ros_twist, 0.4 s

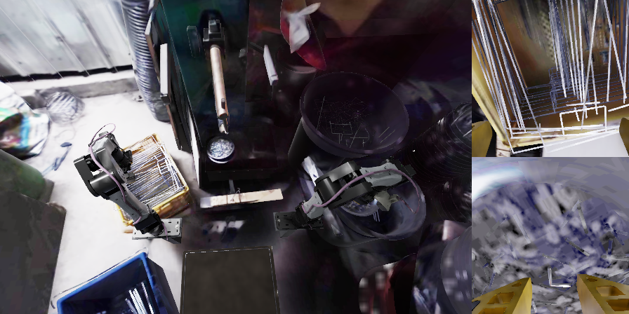R 68 -555 468, 2 1 -100, -75 66 -1, 34. L 275 458 397, -2 -2 -100, 96 29 -2, 93. Camera -197 -32 1355, 47 -2 -88, -6 -100 -1

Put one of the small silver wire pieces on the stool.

right_twist: {linear: {x: 0.000, y: 0.001, z: -0.019}, angular: {x: 0.00, y: 0.00, z: 0.00}}
right_gripper: {position: 0.035}
left_twist: {linear: {x: 0.000, y: 0.000, z: 0.000}, angular: {x: 0.00, y: 0.00, z: 0.00}}
left_gripper: {position: 0.094}
